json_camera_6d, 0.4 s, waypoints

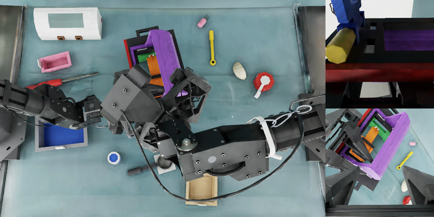R 4 -34 544, -16 -47 87, 60 -75 -30, 60. L 1 -27 653, 97 -23 6, -24 -94 26, 24. Camera 783, 0 -26 -97
{"right": {"position": [0.004, -0.034, 0.544], "rotation": [-0.786, -0.468, -0.403, 0.596, -0.746, -0.296], "gripper": 0.060}, "left": {"position": [0.001, -0.027, 0.653], "rotation": [0.006, 0.263, 0.965, -0.239, -0.936, 0.257], "gripper": 0.024}}

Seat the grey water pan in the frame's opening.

{"right": {"position": [0.004, -0.034, 0.544], "rotation": [-0.785, -0.470, -0.403, 0.597, -0.746, -0.295], "gripper": 0.060}, "left": {"position": [-0.072, -0.009, 0.636], "rotation": [-0.169, -0.024, 0.985, -0.115, -0.992, -0.044], "gripper": 0.025}}
